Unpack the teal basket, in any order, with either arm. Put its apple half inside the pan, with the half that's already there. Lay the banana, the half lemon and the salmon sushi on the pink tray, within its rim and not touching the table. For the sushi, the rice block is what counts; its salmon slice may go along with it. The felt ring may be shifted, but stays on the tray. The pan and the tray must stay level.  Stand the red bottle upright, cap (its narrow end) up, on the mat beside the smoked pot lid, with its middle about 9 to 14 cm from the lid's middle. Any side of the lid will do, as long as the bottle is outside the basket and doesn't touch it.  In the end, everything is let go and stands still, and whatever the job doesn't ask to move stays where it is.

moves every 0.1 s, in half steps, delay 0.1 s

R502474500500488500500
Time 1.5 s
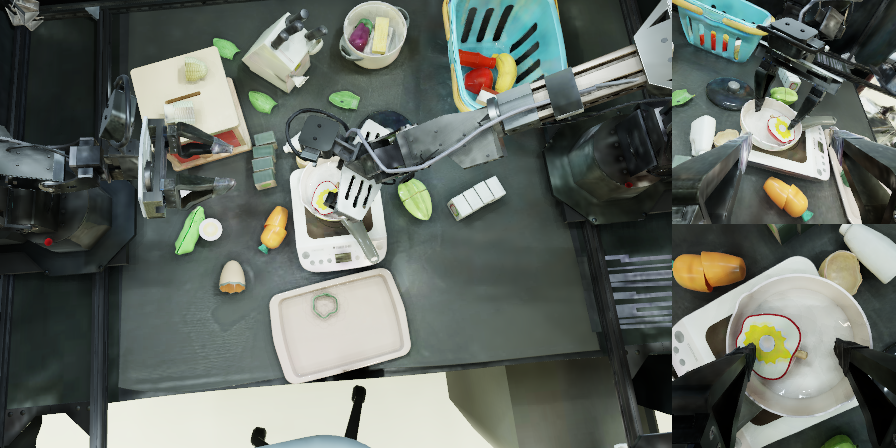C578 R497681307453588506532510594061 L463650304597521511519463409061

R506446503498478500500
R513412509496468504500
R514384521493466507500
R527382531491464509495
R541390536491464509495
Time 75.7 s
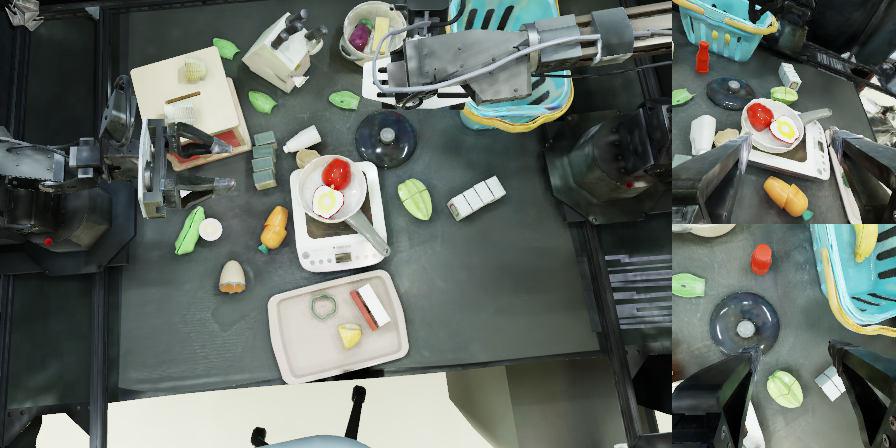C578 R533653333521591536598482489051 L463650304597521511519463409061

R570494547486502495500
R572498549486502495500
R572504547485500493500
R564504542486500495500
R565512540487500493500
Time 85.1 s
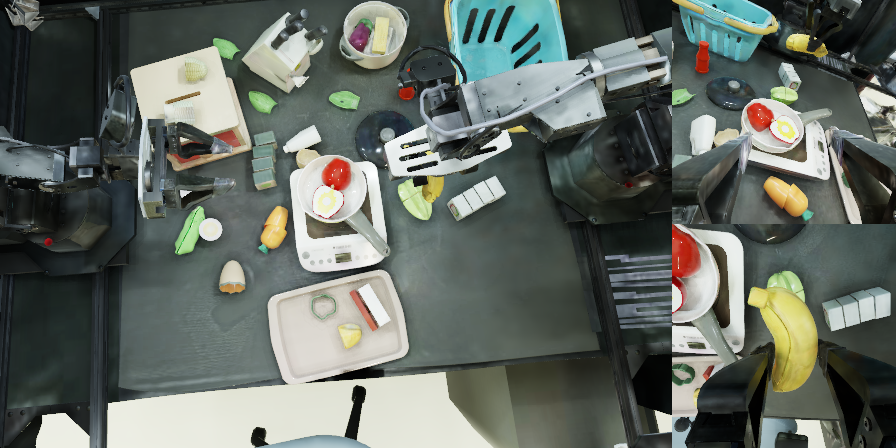C578 R532658302499600507597500524031 L463650304597521511519463409061

R441498424495490512490
R455494440495492510490
R455496440495492510490
R450496433495492510490
R443498420493492511490
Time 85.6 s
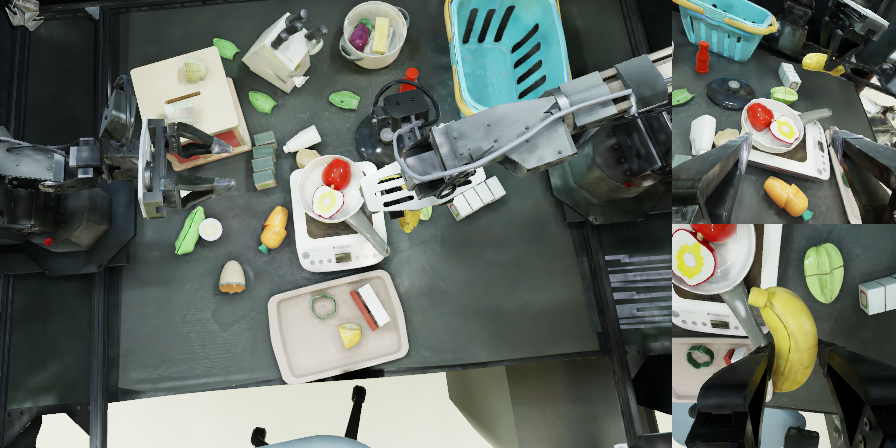C578 R522660291495600505596504527031 L463650304597521511519463409061

R460494438495492510490
R458494438495492512490
R452498433495492512490
R445502423493490511490
R459494440495492510490
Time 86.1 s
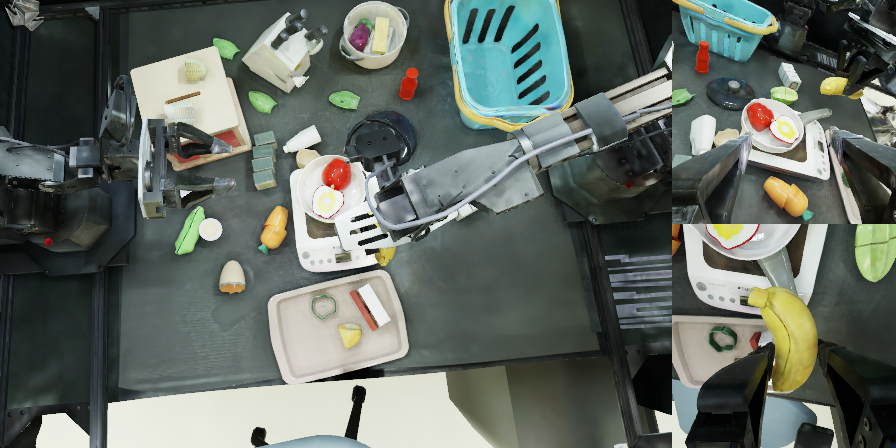C578 R514664280491600503595508530031 L463650304597521511519463409061

R459496440495496508490
R454498433495496508490
R461498442497496506490
R462498436497496506490
R456502432497496506490
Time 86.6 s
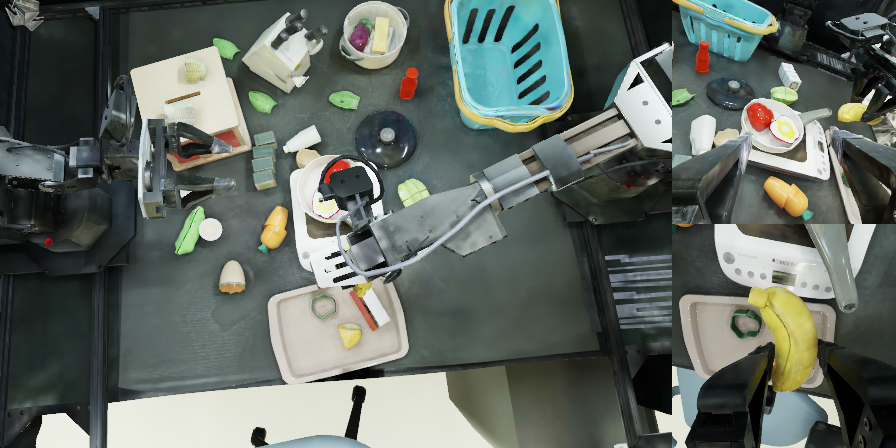C578 R506668270490599502595509531031 L463650304597521511519463409061

R467496447497496506490
R467496445497496508490
R462498438497496508490
R456502434497496506490
R460502432497496506490
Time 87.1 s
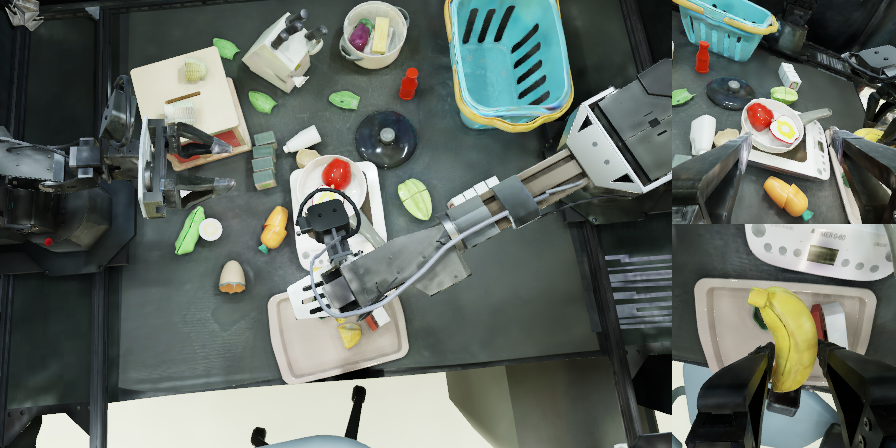C578 R499674260489599502595509531031 L463650304597521511519463409061

R462498436495496506490
R464498438495496508490
R467498441495496508490
R469502443497496506490
R475512449497496506490
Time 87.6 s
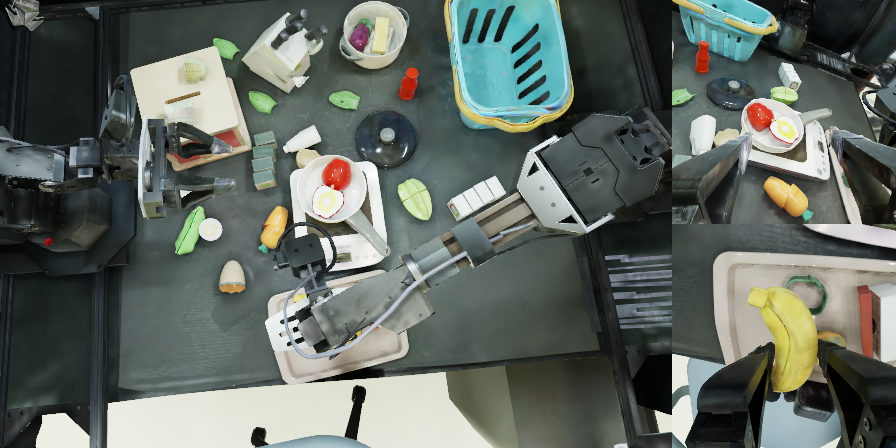C578 R491681250490599502594509531031 L463650304597521511519463409061

R480520456495496506490
R483516464495496508490
R487500471495498508490
R490492473495496508490
R494492475495496508490
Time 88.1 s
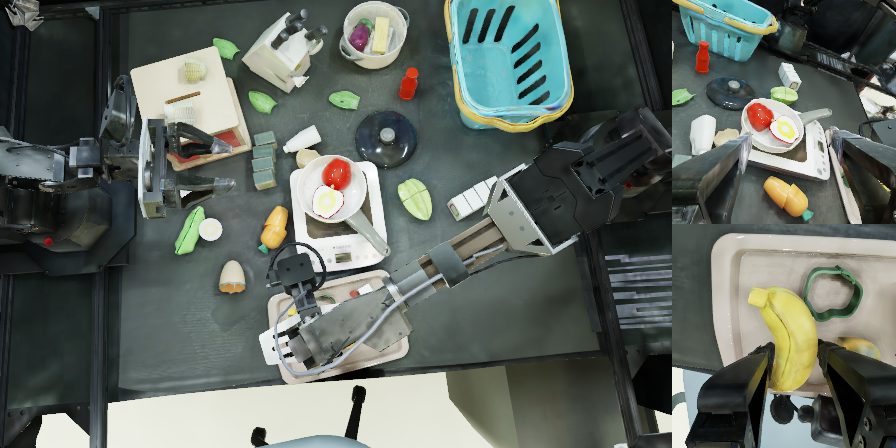C578 R488691246490599503595508531031 L463650304597521511519463409061

R494492477495496508490
R498492478497496506490
R500494482497496506490
R500492482497496506490
R502494482497496506490
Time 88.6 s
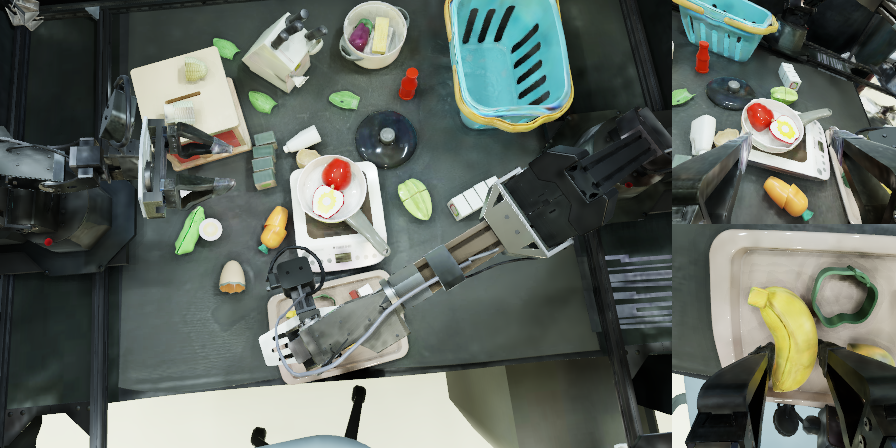C578 R487694245488599502594510532031 L463650304597521511519463409061

R502496482
R501496484
R503494484
R503494486
R505494484
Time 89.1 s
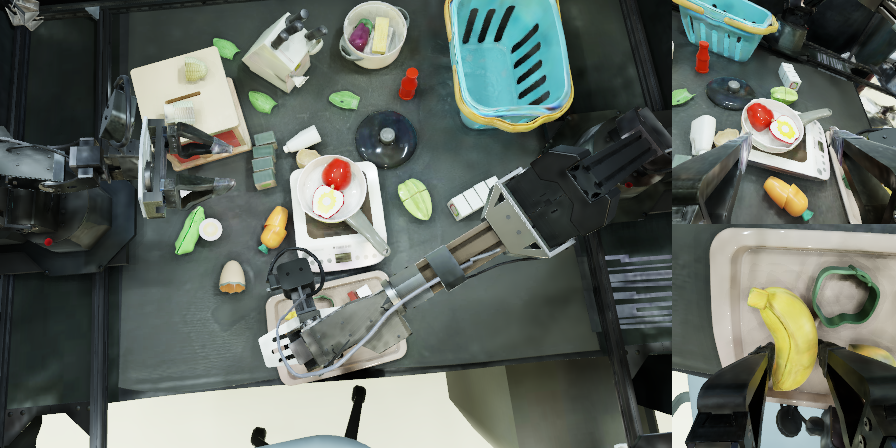C578 R487694245487599501594512532031 L463650304597521511519463409061

R505492484
R503492486
R505494484
R505494486
R505494486
R505494484
R505492484
R505492484
R505496484
R505494486
R505496486
R505494486
R505494484
R503492486
R505496486
R505494484
R505496486
R505492486
R505494486498498500516
R505494484498496500516
R505494484498496500514
R503484488
R503484488
R503484488
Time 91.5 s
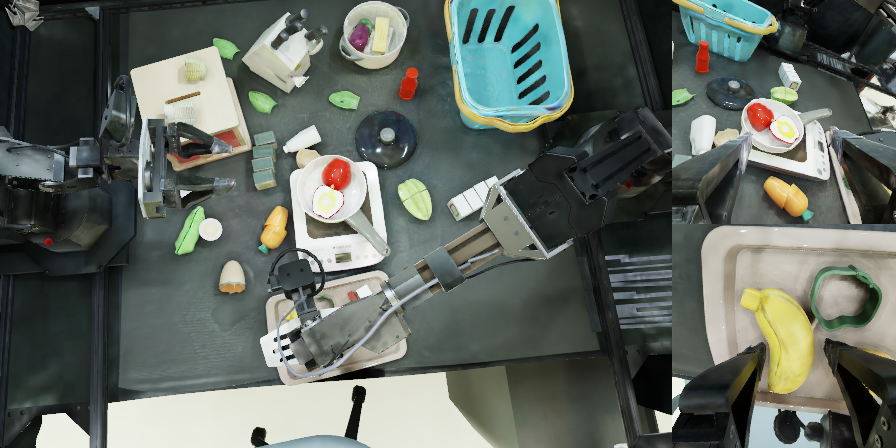C578 R487696245488599502594511532045 L463650304597521511519463409061

R501484490
R501460492
R493438505
R494414518
R494396526497504508500
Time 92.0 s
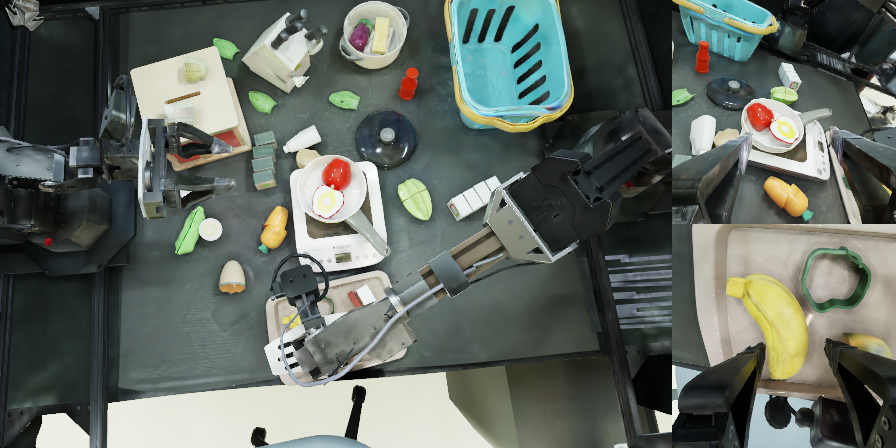C578 R490692243490599502594509534046 L463650304597521511519463409061

R505398537497504506500
R518412548
R521424552
R519432552
R508456541
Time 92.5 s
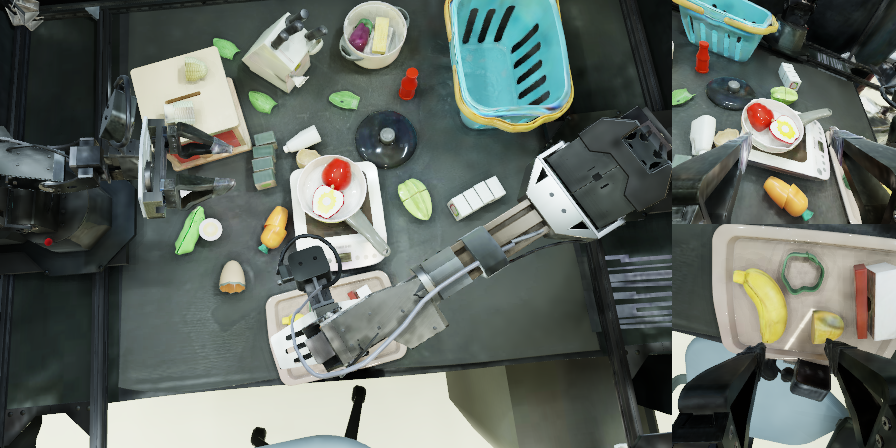C578 R495675247488599501593511535046 L463650304597521511519463409061

R499476528
R492490519
R490492517
R490490517
R490490517
R490492517
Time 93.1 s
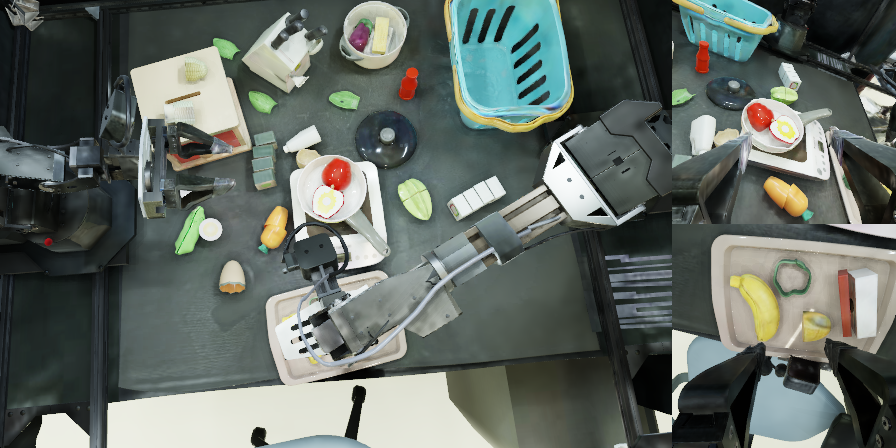C578 R496671250488599501593511534046 L463650304597521511519463409061

R493496509
R498498504
hold
hold
hold
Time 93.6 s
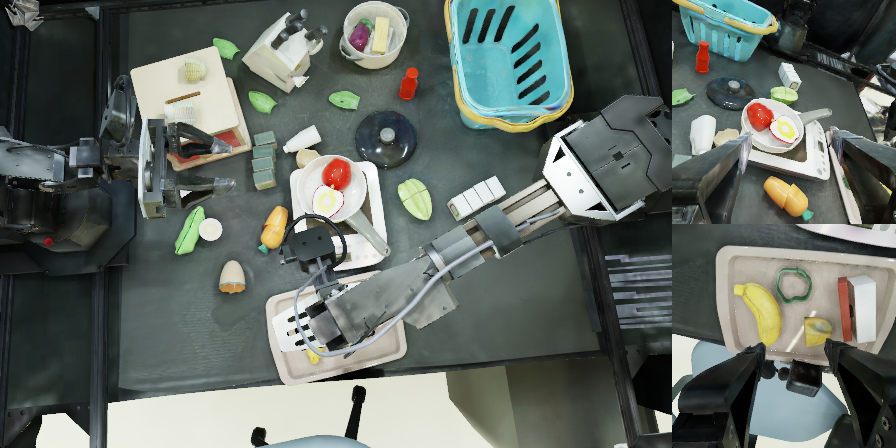C578 R495671252487599501594512533046 L463650304597521511519463409061

hold
hold
hold
hold
hold
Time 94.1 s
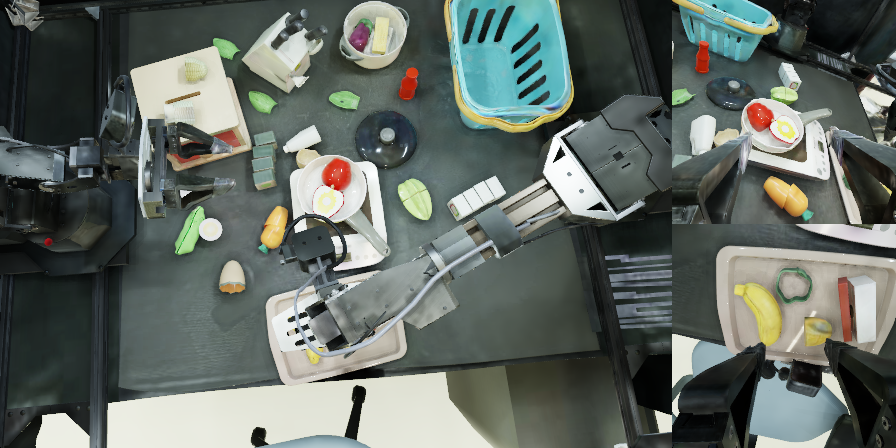C578 R495671252487599501594512533046 L463650304597521511519463409061

hold
hold
hold
hold
hold
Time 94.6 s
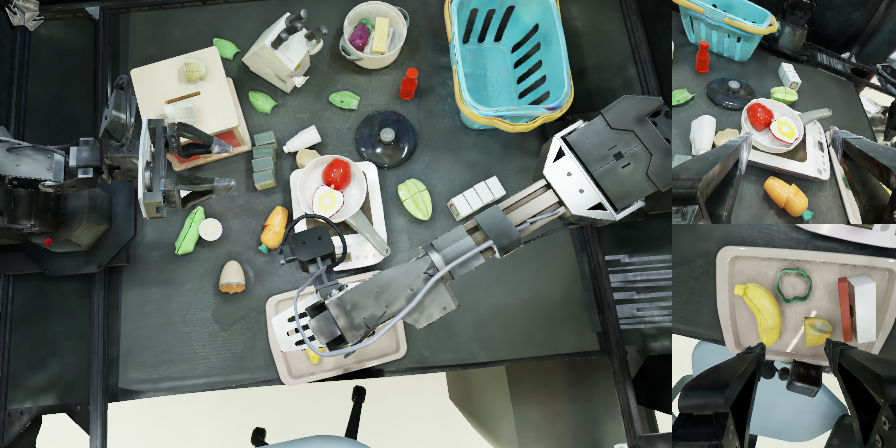C578 R495671252487599501594512533046 L463650304597521511519463409061

done
